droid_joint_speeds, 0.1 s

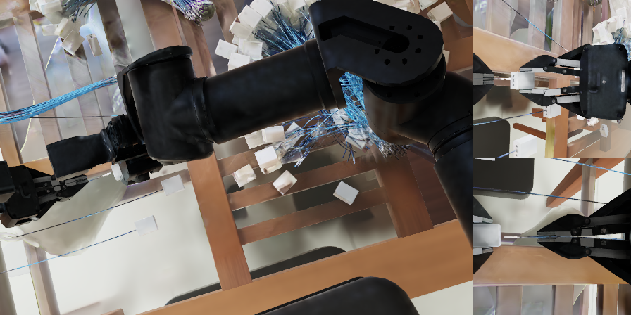R joints -77 -2 100 -83 -61 56 16, 382 142 21, -1 34 -94, 100 3 0, 24. L joints -7 54 -26 -91 20 -2 -67, 381 226 27, 3 -82 -57, -100 -3 0, 1. Camera 191 16 909, 16 -6 -98, -32 -95 0

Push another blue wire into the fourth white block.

[0.00, 0.00, 0.00, 0.00, 0.00, 0.00, 0.00, 1.00, 0.02, 0.01, 0.01, -0.04, 0.00, 0.02, 0.01, 1.00]
